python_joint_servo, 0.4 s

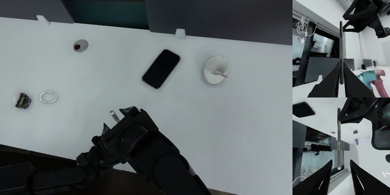R joints 28 170 -30 -102 32 -12 -1, 467 23 331, 52 66 -54, -78 63 1, 44. L joints 65 -35 -92 106 71 28 51, 474 36 201, 55 -54 64, -70 -71 1, 9. Camera 326 -126 830, 37 16 -92, 13 -98 -12
right.servo_j([0.491, 2.968, -0.518, -1.787, 0.553, -0.212, -0.025])
right.gripper.move(0.044)
left.servo_j([1.132, -0.618, -1.601, 1.853, 1.235, 0.484, 0.887])
left.gripper.move(0.009)

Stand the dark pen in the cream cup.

right.servo_j([0.576, 2.950, -0.606, -1.747, 0.592, -0.137, -0.051])
right.gripper.move(0.000)
left.gripper.move(0.000)
